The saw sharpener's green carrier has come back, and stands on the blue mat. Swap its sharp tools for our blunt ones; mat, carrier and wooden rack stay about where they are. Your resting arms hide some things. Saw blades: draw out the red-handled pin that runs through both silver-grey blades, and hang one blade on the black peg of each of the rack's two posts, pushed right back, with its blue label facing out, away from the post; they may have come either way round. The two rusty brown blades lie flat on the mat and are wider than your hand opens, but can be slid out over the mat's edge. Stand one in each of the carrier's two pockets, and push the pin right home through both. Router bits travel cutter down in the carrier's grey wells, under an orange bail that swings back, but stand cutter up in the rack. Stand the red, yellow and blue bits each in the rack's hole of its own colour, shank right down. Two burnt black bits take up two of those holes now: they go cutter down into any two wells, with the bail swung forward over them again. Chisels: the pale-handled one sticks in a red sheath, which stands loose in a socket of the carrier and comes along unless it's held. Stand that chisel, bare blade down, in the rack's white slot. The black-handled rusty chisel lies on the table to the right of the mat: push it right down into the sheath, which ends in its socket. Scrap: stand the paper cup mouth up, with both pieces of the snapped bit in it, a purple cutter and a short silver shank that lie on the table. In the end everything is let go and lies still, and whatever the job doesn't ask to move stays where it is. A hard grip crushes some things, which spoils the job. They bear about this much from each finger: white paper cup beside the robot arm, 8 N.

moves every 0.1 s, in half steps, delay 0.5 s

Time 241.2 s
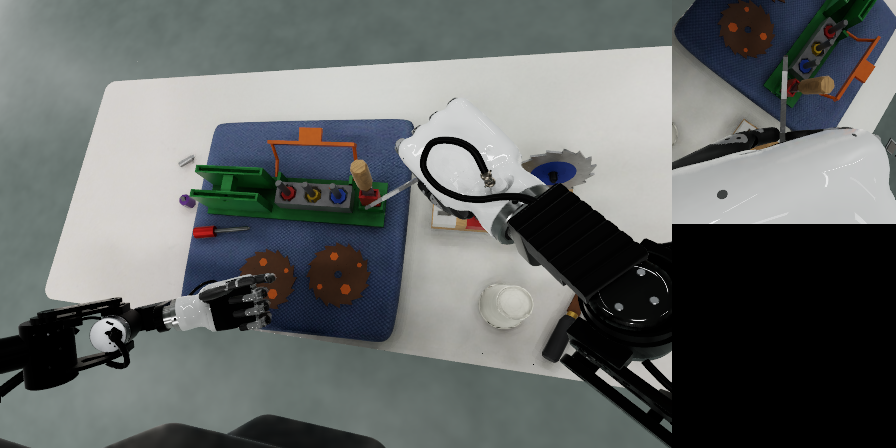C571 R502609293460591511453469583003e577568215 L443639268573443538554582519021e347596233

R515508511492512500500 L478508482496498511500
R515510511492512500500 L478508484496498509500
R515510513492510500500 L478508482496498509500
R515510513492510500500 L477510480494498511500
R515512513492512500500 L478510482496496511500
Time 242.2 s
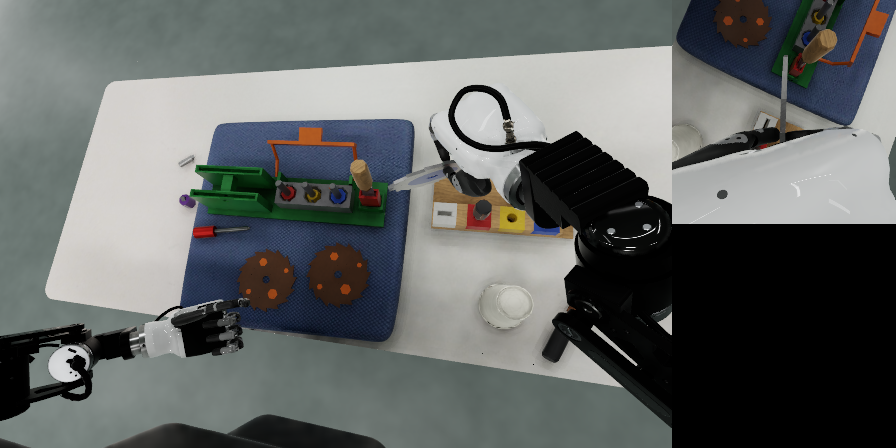C571 R510614299462592504472484595003e575569220 L433644259580460545538592513021e342585226

R512512510494508499500 L482512481496498509500
R513514512494508499500 L482514481496498511500
R515514513494510499500 L482512481496498511500
R512514510494508499500 L482512483496498509500
R512514510494508499500 L484514483496498509500
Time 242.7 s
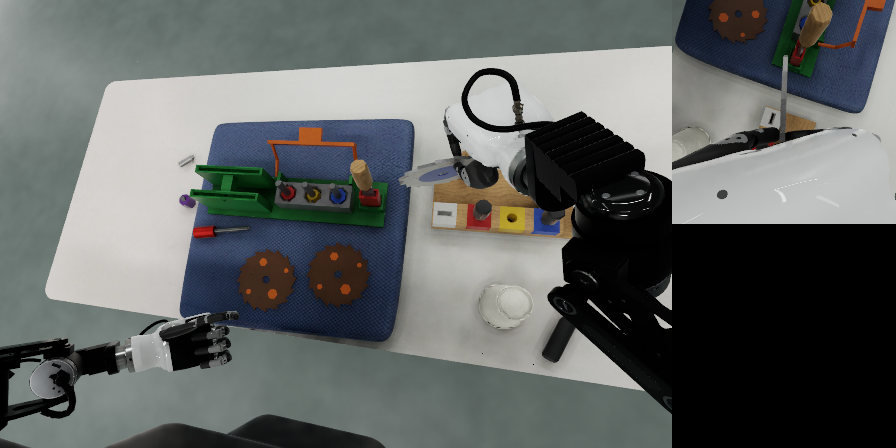C571 R514617301462593501481491598003e573570222 L428646255582469548529595510021e340580223

R512514510494508499500 L486518483496496509500
R512514510494508499500e492488510 L486518483496496509500
R512514510494508499500e494486510 L486516483495498507500
R513512512496508499500 L489518486497498507500
R512514510496508499500 L489522486498498509500
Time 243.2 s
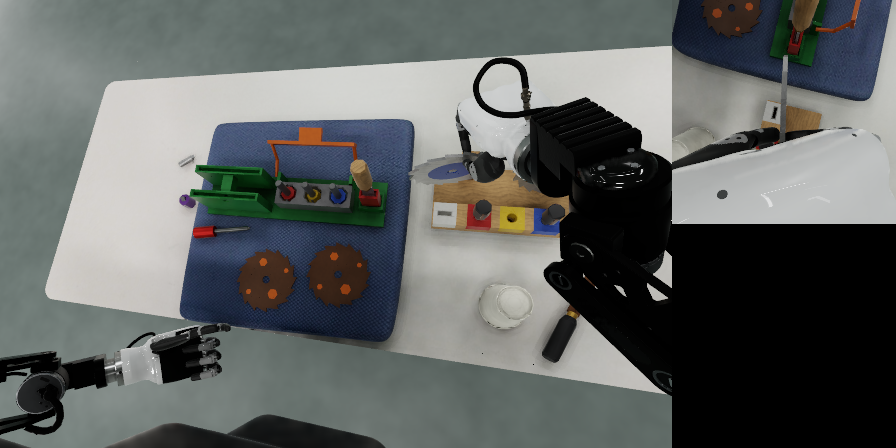C571 R517621303462593499489497599003e572571225 L424650250584478550521598507021e340576221

R512516510496508499500 L491524486496498509500
R510518508494506499500 L493522487495498507500
R510520506494506499500 L496522489
R510520506494508499500e494490510 L496526491497500505500
R512520508494508499500e492488510 L498528490497500507500
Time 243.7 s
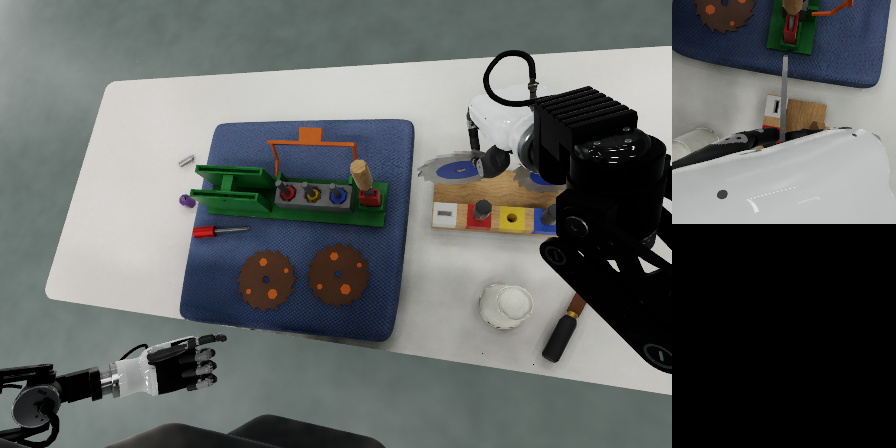C571 R520624305462593496496503600003e571570227 L420654246584486552513599505021e339575220

R512514510498506498500 L498526492
R508516509498504500500 L499526494498498502500
R508520507496506501500 L501528494497498505500
R510522506494506499500 L503530493
R507522505496506499500e492492510 L503526495498500502500
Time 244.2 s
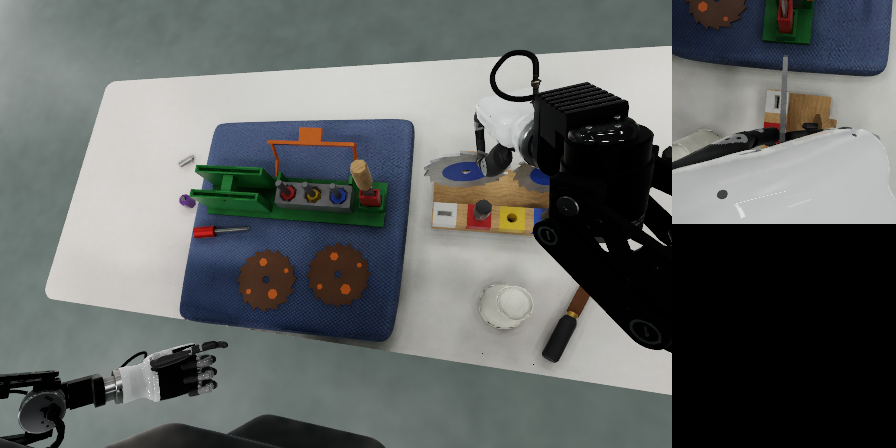C571 R523629307462592493503508600003e569570229 L418661243584493553507600502021e339577220

R507524503496504501500e493490508 L503526497
R505524505498502498500 L504524499498500502500
R505526505498504498500 L504524499
R505528503 L504522499
R507526503498504498500 L502520500498498502500
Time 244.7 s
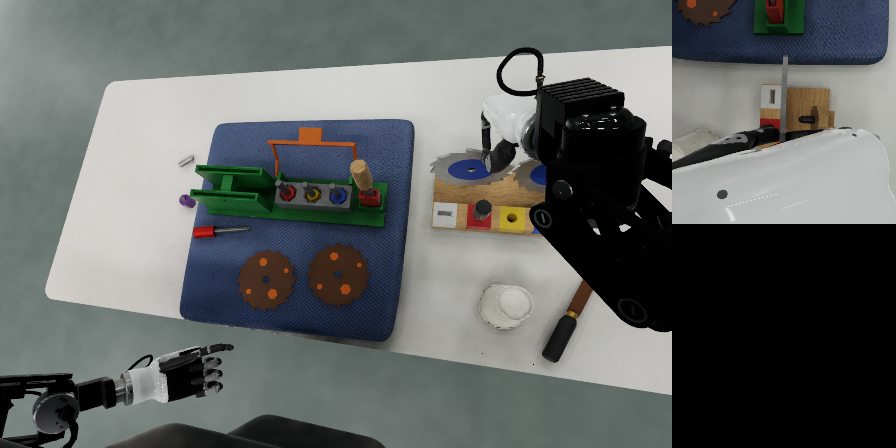C571 R525634309462592492508512599003e567571231 L418668242584497554503600501021e340582221

R504516501 L503510497
R502514500e495492505 L502504498
R502518500e495490505
R502514502
R500514502
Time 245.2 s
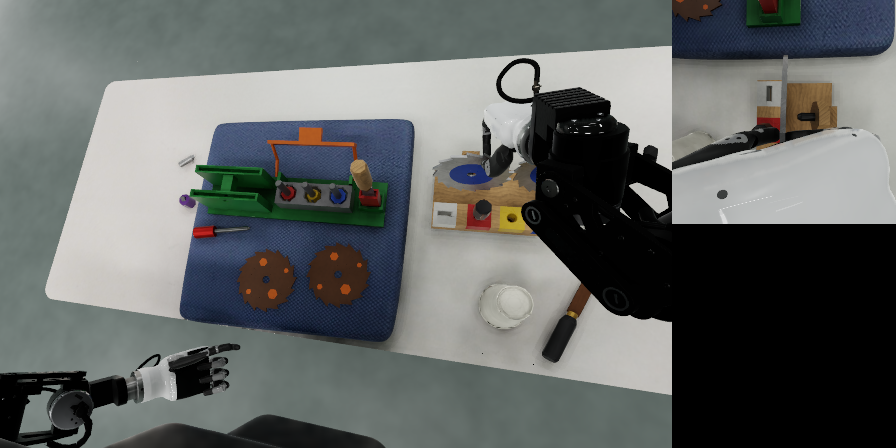C571 R526640310462592491510514599003e566571233 L418674242584499554501600500021e341587222

R500514502
R502516500
R502514502
R502512502
R502510500
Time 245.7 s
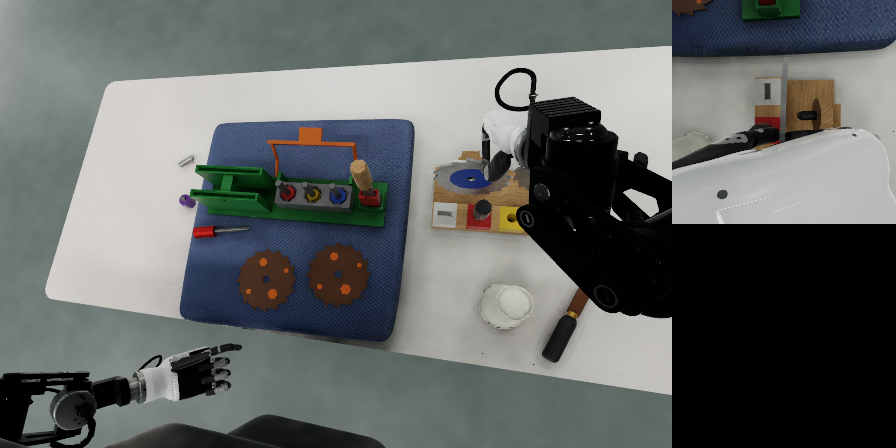C571 R526644310462592491511514598003e565571234 L418675242584500555501600499021e341588222

R502510500e495492505
R502510500e495490505
R500506502
R500504502
R500506502
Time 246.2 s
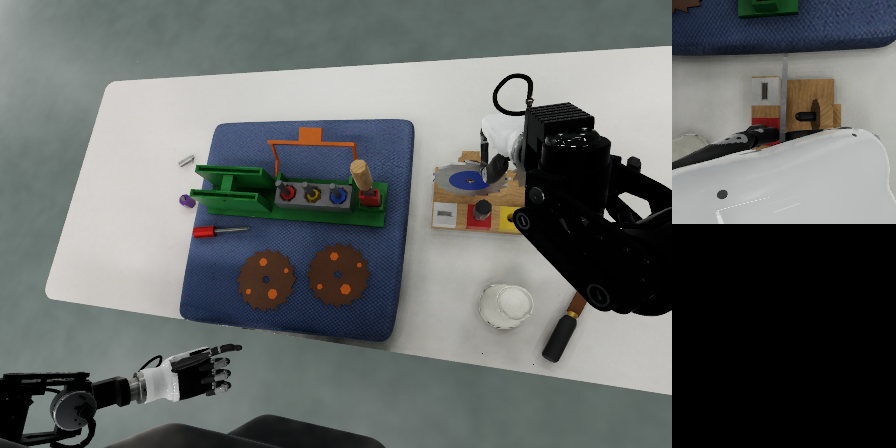C571 R526646310462592491511514598003e564572235 L418675242584500555501600499021e341588222

R502510502
R502510500
R502510500
R502510502
R502510500
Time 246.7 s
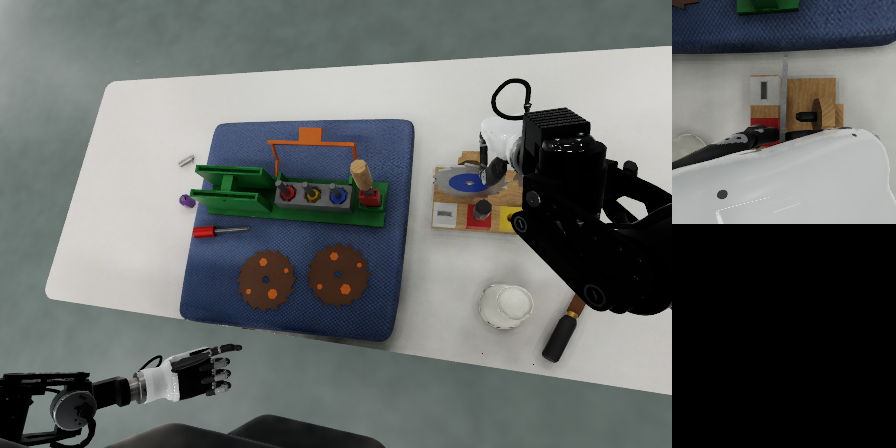C571 R526648310462592491511514598003e564571235 L418675242584500555501600499021e341588222

R502508500e495492505
R502506500e495490505
hold
R501498504
hold
